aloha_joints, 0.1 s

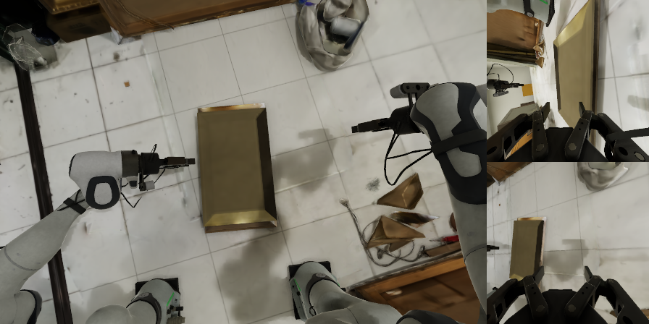R joints 3 8 -31 -115 29 115 -47, 540 -479 260, 13 35 -93, 10 -93 -34, 88. L joints 82 93 -75 -132 49 138 159, 504 115 138, 0 -85 -52, 3 52 -85, 66. Camera 380 -66 963, 13 -2 -99, -10 -99 1
[1.434, 1.616, -1.314, -2.296, 0.858, 2.416, 2.772, 0.75, 0.057, 0.144, -0.544, -2.015, 0.507, 2.013, -0.813, 1.00]

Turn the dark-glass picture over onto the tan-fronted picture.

[1.483, 1.563, -1.379, -2.346, 0.820, 2.367, 2.713, 0.80, 0.057, 0.144, -0.544, -2.015, 0.507, 2.013, -0.813, 1.00]
